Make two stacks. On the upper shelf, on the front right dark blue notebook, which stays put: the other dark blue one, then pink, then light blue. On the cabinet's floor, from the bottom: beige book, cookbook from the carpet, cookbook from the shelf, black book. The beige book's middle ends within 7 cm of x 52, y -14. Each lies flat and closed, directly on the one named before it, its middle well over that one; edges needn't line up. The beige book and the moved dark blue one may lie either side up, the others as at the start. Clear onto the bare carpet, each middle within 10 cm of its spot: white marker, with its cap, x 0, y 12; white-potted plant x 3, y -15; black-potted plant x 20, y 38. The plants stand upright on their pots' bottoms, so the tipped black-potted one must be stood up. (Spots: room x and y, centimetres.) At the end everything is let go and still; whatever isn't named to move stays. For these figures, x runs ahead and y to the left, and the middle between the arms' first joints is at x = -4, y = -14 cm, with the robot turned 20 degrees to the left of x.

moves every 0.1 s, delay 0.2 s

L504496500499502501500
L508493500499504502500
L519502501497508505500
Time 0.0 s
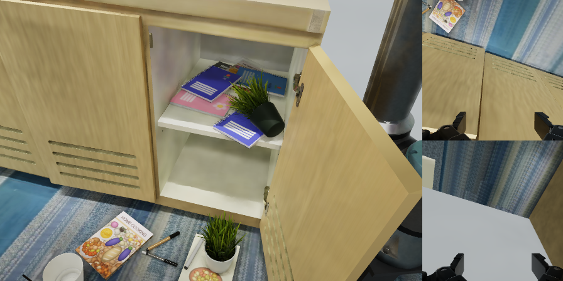C539 R688540444497588547400501491088 L344541408493588547401498489088

L529512501496512507500
L542532502495518509500
L551549502493523511500
L558564502492526513500
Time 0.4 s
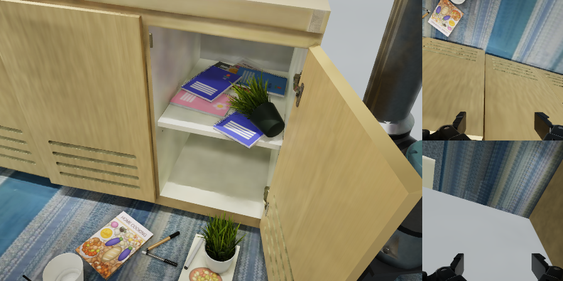C539 R688540444497588547400501491088 L348541408493589545400495495088

L562573502492528513500
L563579501492529513500
L564582501492529513500
L564584500492529513500
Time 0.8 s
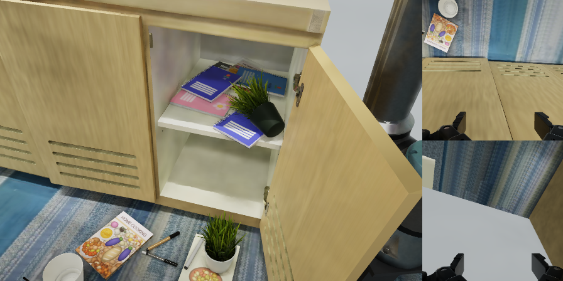C539 R688540444497588547400501491088 L361555409493591541402485516088

L565585499492530512500
L566584496492530512500
L567583494493531512500
L568581490493531512500
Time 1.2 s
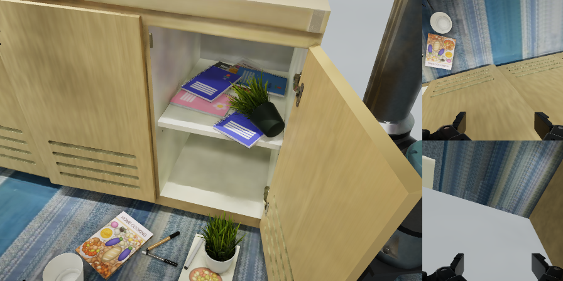C539 R688540444497588547400501491088 L378577409493593536413477543088

L570580487494532512500
L571577483494532511500
L572575481495533511500
L574573477495533511500
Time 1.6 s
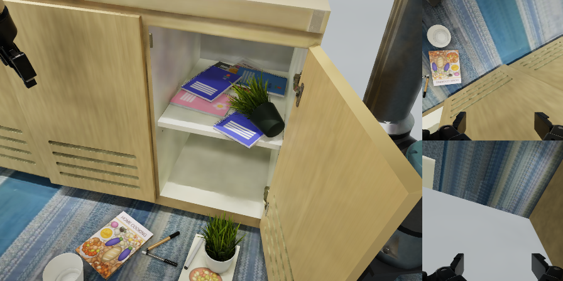C539 R688540444497588547400501491088 L393595407493594533427473563088

L575571474496534511500
L576568469497534512500
L577565466498534512500
L578562463499534512500
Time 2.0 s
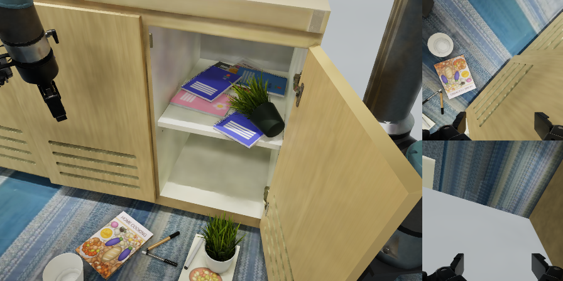C539 R688540444497588547400501491088 L411612402493595531450470581088

L578560461499534512500
L578560460500535513500
L577561460501535513500
L576563461503536514500
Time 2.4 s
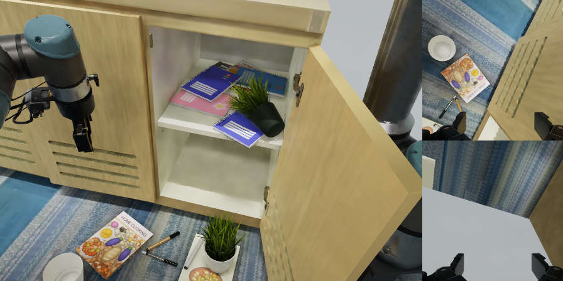C539 R688540444497588547400501491088 L430627394492595532478468592088

L576565463505537514500
L574568464507538515500
L573570466508538516500
L571573468510538517500
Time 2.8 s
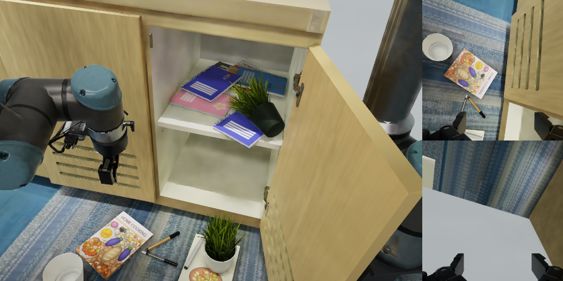C539 R688540444497588547400501491088 L451645384491593537514465592088

L570574470511539518500
L568577472513539519500
L566579473514539520500
L564581475516538521500
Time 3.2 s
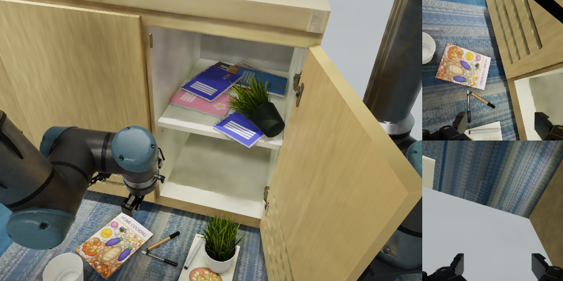C539 R688540444497588547400501491088 L468662377492588547548462579088

L562582476517538521500
L561583478518537522500
L559584480519537522500
L558585481520535522500
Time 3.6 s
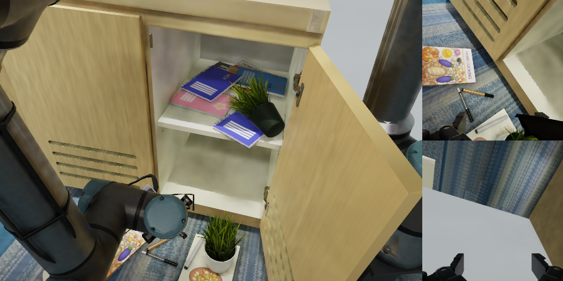C539 R688540444497588547400501491088 L481679371494581559573464558088

L557587482521534523500
L556589484522532523500
L555590486522531523500
L552591490521529522500
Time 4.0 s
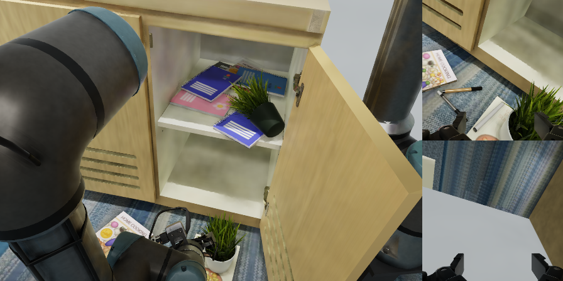C539 R688540444497588547400501491088 L496699367500569572592472527088

L549592493520526521500
L542588498517522518500
L535583502515518515500
L525570506511513511500
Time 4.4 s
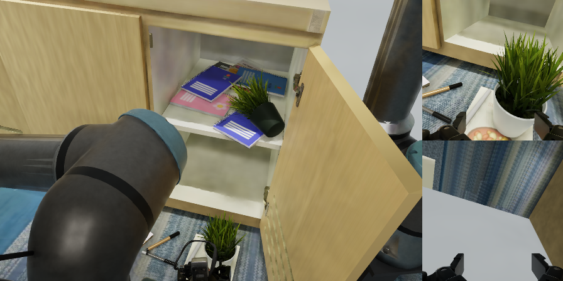C539 R688540444497588547400501491088 L509721364507556583599488500088

L518559508508508507500
L511540507505505504500
L506526505503502502500
L503514503
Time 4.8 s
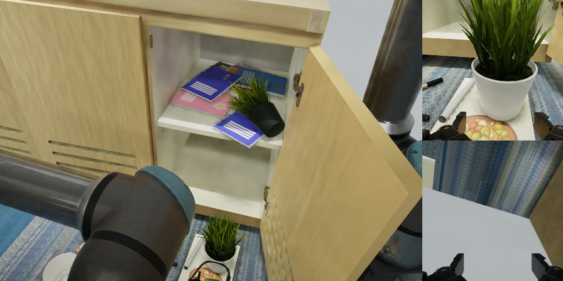C539 R688540444497588547400501491088 L516740365512548587599499486088

L501507502
L500504501
L500502501
hold
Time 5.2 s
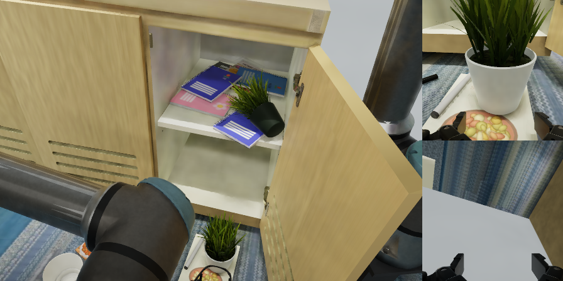C539 R688540444497588547400501491088 L517743366513547587599500486088

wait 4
L501504508
L503508516
L505512525
L506514531
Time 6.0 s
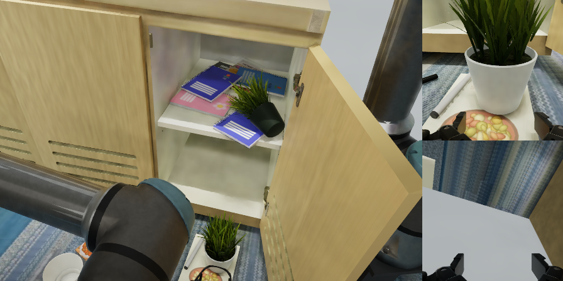C539 R688540444497588547400501491088 L517744367513547588599500486088

L507514535
L507513537
L506509534
L505507530
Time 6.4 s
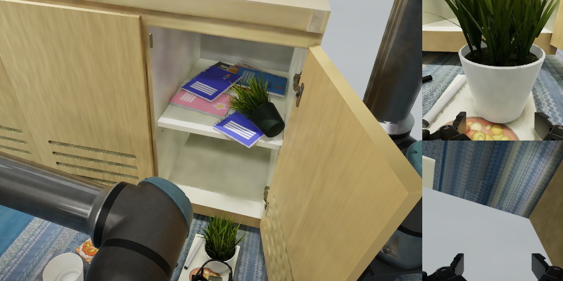C539 R688540444497588547400501491088 L519747375513547588599500486088

L503504522
L502502514
L501501508
L501500504
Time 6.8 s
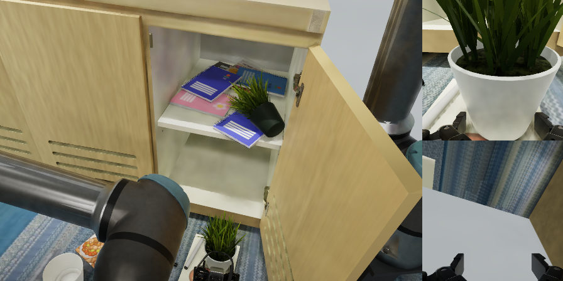C539 R688540444497588547400501491088 L520749381513547588599500486088

hold
hold
hold
hold
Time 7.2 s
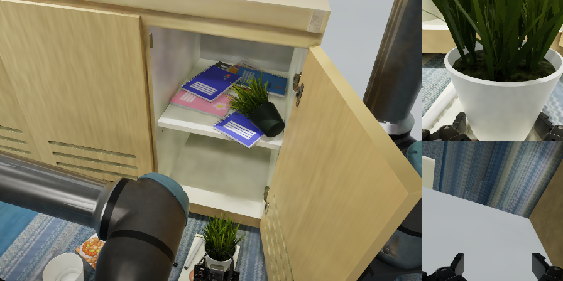C539 R688540444497588547400501491088 L520749382513547588599500486088

hold
L500500499500500500460
L500500499500500500460
L500500499500500500460
hold
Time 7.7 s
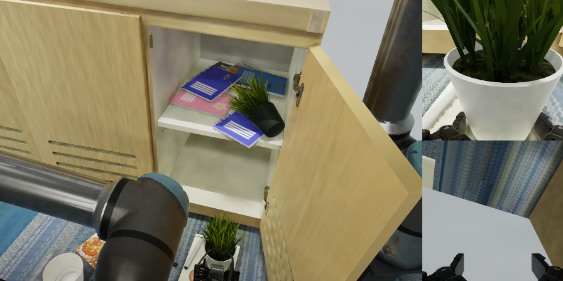C539 R688540444497588547400501491088 L520749383513547588599500486088

L500500499500501500460
L500500499499501500460
L500500500499501500460
hold
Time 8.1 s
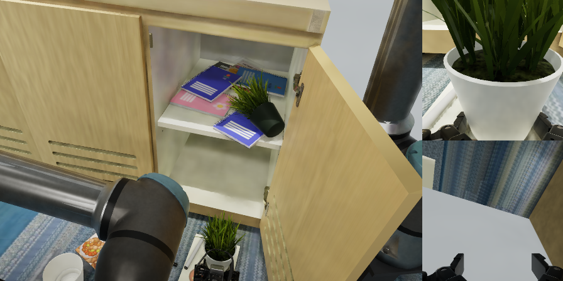C539 R688540444497588547400501491088 L520749382513547588599500486086

hold
hold
hold
hold
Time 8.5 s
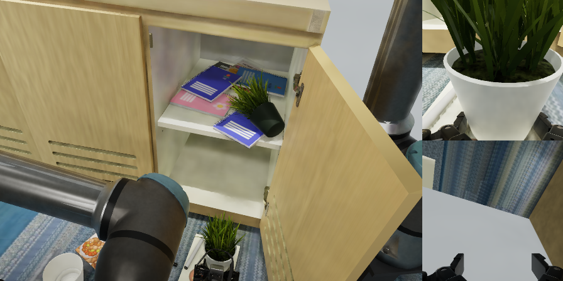C539 R688540444497588547400501491088 L520749382514547587599500485086

hold
L499493499
L499486498
L495477493501499500490
L494470487
L488472477501498500490
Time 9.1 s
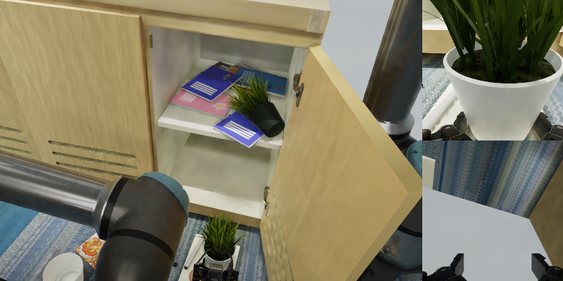C539 R688540444497588547400501491088 L519748382513547587599500485086

L483475469
L474483457502497500490
L467490447502497499490
L461496439502496499490
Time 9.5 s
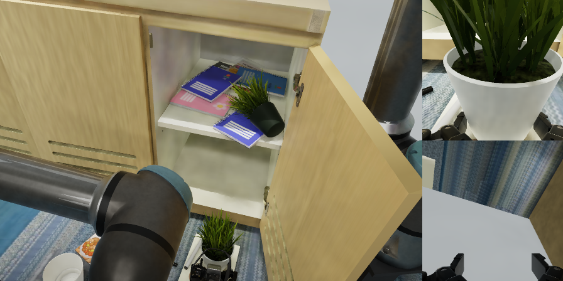C539 R688540444497588547400501491088 L516741377512547588599501487086

L458499434502495499490
L455501431501495500490
L454502430501495500490
L453502429500494500490
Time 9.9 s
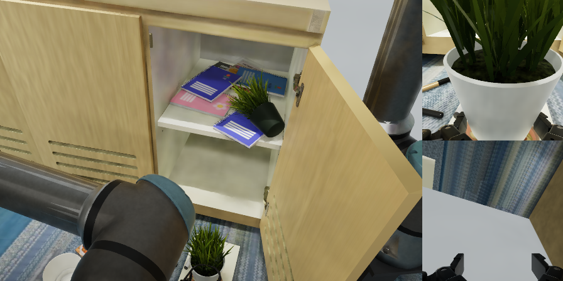C539 R688540444497588547400501491088 L508741364509546588599500490086

L453502429500494500490
L454502431499494500490
L455503432499494500490
L460508440499495499490
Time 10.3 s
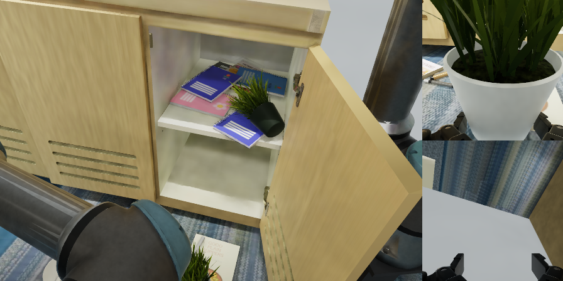C539 R688540444497588547400501491088 L495742345504546589600501495086

L465513447499495499490
L474520459499496499490
L480525470
L487525481
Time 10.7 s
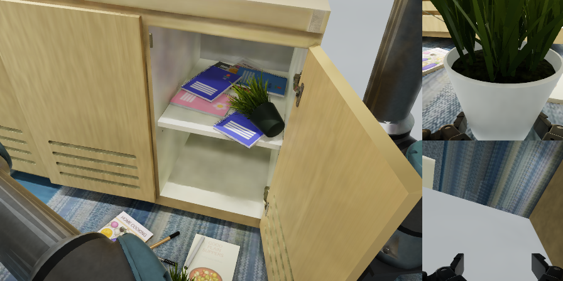C539 R688540444497588547400501491088 L485744331500547588600500500086

L492523488
L496516493
L498510496
L499506498
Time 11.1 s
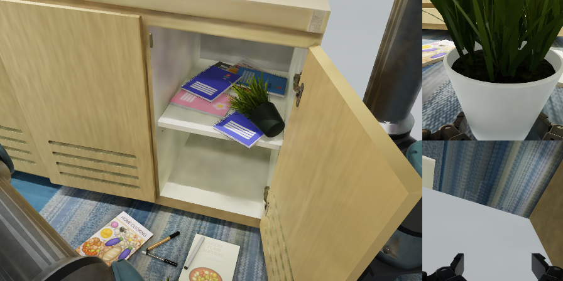C539 R688540444497588547400501491088 L483749327499547588600500501086

L500503499
hold
hold
hold
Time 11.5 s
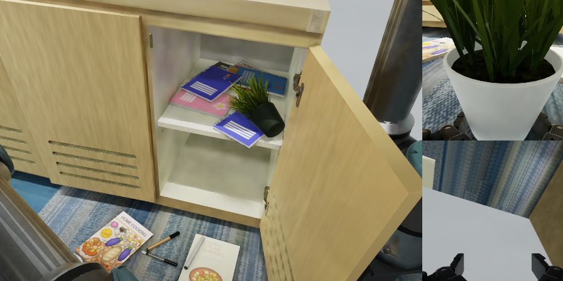C539 R688540444497588547400501491088 L482751326499547588600500501086

hold
hold
L500499500500500500514
hold
hold
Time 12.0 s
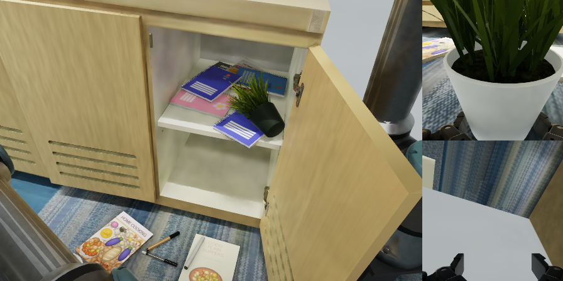C539 R688540444497588547400501491088 L482751326499547588600500501086

hold
hold
hold
hold
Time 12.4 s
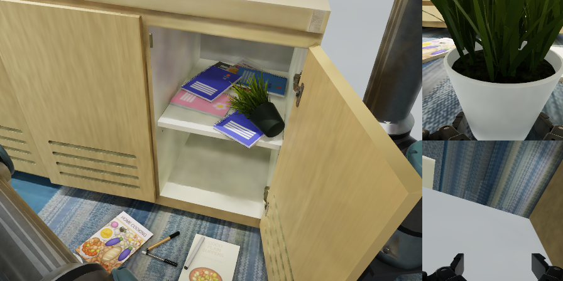C539 R688540444497588547400501491088 L482751326499547588600500501088

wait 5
L500498485
L500496470
L501488455
L501481444
L501470448
L501461454499501501500
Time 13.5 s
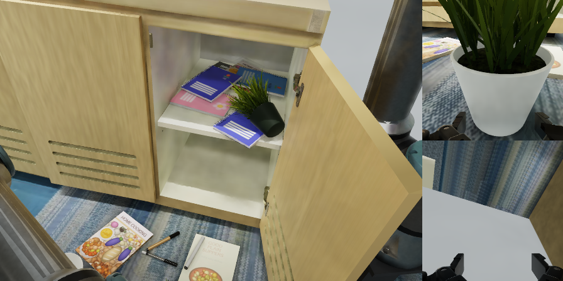C539 R688540444497588547400501491088 L482750319499547588600500501088

L501444467496501502500
L500430478493502503500
L500417489490502504500
L500409496487503505500
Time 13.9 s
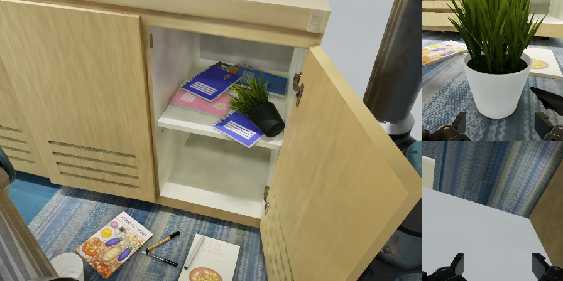C539 R688540444497588547400501491088 L483741309499548588600500501088

L500404505485504505500
L501402512484505506500
L503408523482506506500
L504415532482508505500
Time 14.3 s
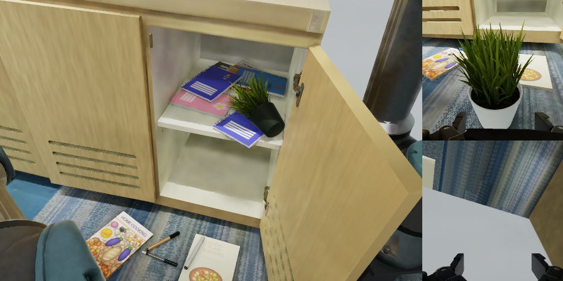C539 R688540444497588547400501491088 L483720307499557582600504498088

L507432545481510505500
L509446555481511504500
L513467568481513503500
L516483579481514502500
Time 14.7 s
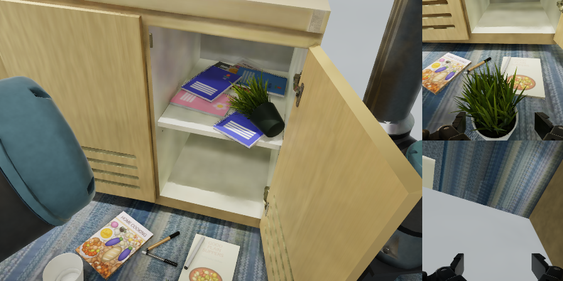C539 R688540444497588547400501491088 L484699314501569573599508491088

L517500587481515502500
L518511592481515502500
L517522594481514502500
L516530595481513502500
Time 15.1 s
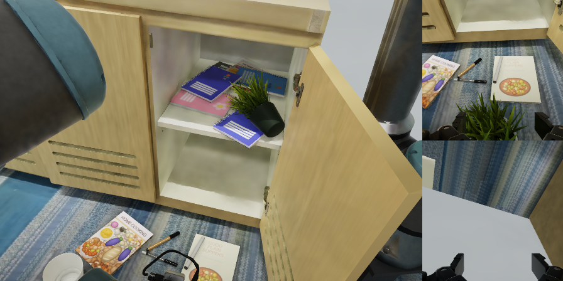C539 R688540444497588547400501491088 L488694331506580560597508479088

L514538594480512502500
L514543592480511502500
L513549589479510502500
L512553587480509503500
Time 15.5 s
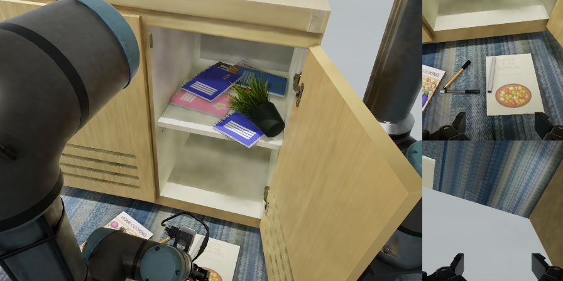C539 R688540444497588547400501491088 L492701354510589545594506467088

L511560581481508504500
L510566576482508504500
L508568563485506504500
L505569551488505504500
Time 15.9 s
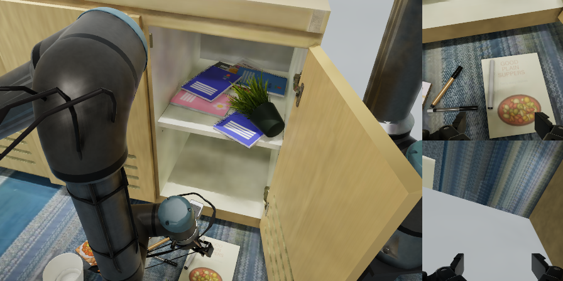C539 R688540444497588547400501491088 L496713374510595528591502459088

L503562535492503503500
L501555523495502502500
L499540513497501501500
L498526507
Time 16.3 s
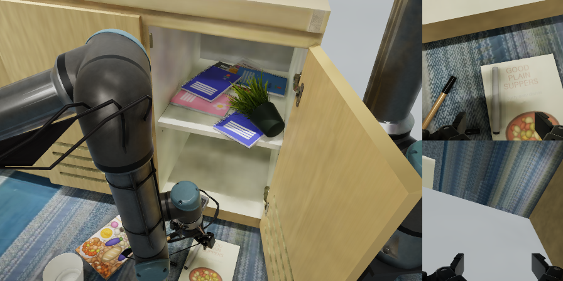C539 R688540444497588547400501491088 L498729387508598517589500455088

L498515504
L499508502
L499505501
L499503501
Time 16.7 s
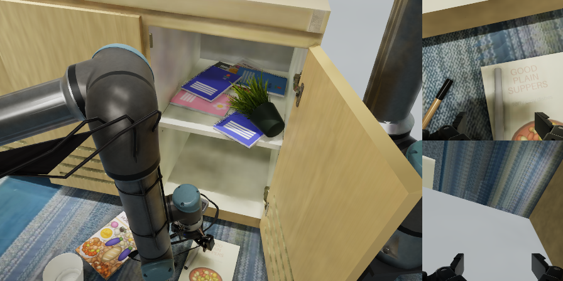C539 R688540444497588547400501491088 L498736390508598515589500455088

L499502500
hold
hold
hold
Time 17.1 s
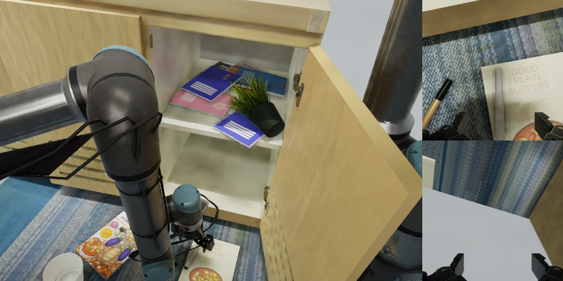C539 R688540444497588547400501491088 L498737390508598515589500455088

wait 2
L501506500500500500460
L502512500500500500460
L502519500500499500460
L503523500
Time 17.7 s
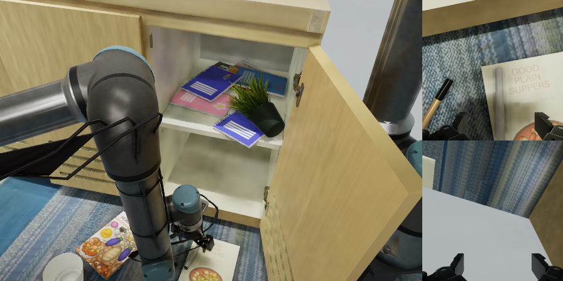C539 R688540444497588547400501491088 L498738390508599515589500455088

L503526500500499500460
L503527500500499500473
L502525500500499500488
L502523500500499500488
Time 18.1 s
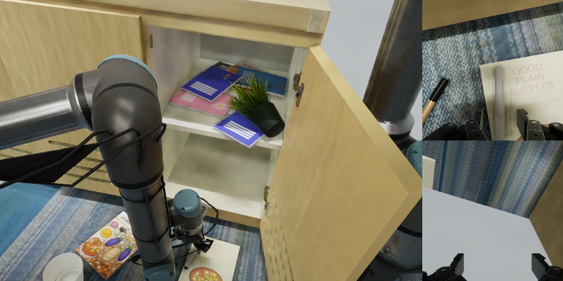C539 R688540444497588547400501491088 L498743390508599515590500455048

L501517500500499500493
L501511500
L500506500
L500503500
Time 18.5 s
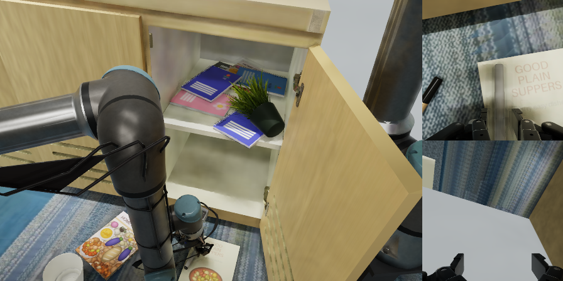C539 R688540444497588547400501491088 L499748390508599515590500456035

hold
hold
hold
hold
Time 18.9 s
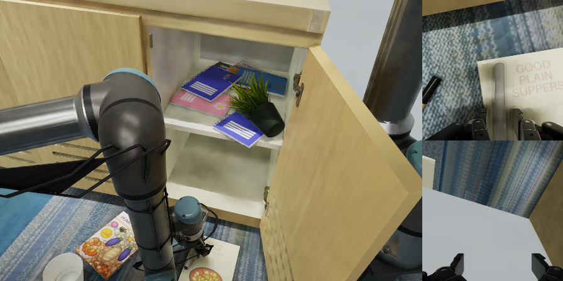C539 R688540444497588547400501491088 L499749390508599515590500456036

hold
L500500500500500500464
L500500500500500500464
L500500500500500500464
hold
L500500500500500500474
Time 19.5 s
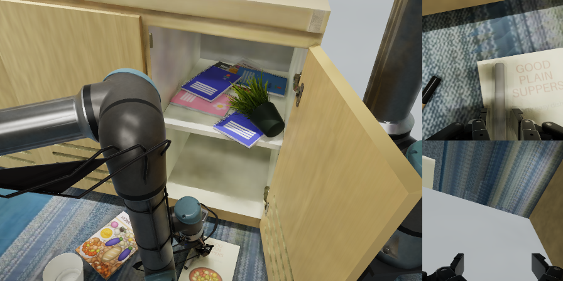C539 R688540444497588547400501491088 L499749390508599515590500456031

L500500500500500500488
L500500500500500500488
L500500500500500500488
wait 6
L499490499
L498481499
L492470493500498500490
L487462488500496500490
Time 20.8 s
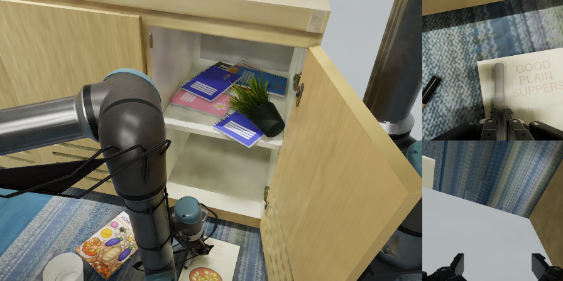C539 R688540444497588547400501491088 L498748390507599515590500456012

L473467478500493500490
L462475469501490500490
L447487457501487500490
L435496448501484500490
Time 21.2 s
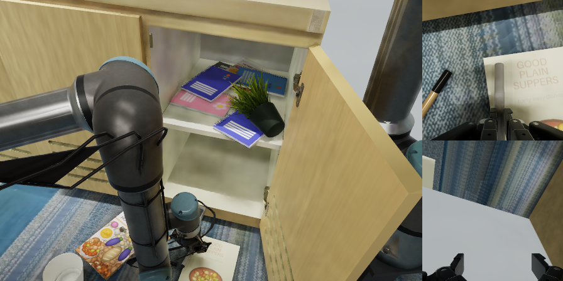C539 R688540444497588547400501491088 L494741386507599516592500460012

L427501442500482500490
L422503438500481500490
L417504435499481500490
L416503434499480500490
